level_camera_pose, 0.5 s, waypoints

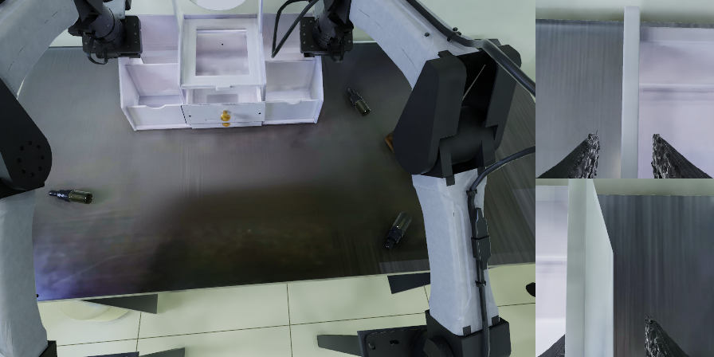R 131 481 558, -2 87 50, 100 -2 7, 35. L -272 478 529, -5 87 49, 100 1 8, 35. Camera 567, 4 90 44, 100 -5 0
R533620390498587550600498507035 L432620382495587549600501508035

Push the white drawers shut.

R535598372492588547598500517036 L435595370499579561599495509036
